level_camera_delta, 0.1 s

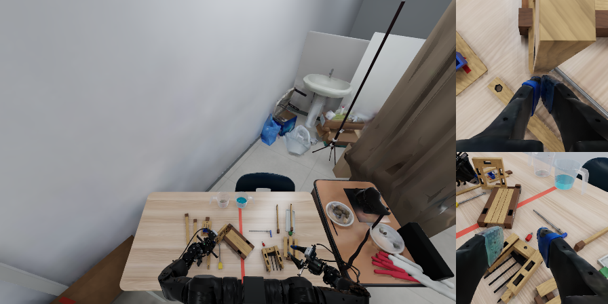R 320 1036 334, -75 22 62, 63 0 77, 31. L -72 1184 417, 45 77 46, 72 -1 -69, 0. Camera 1221, 0 71 71, 100 -1 0

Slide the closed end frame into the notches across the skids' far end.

R500500500500500500501 L512500514501500500500
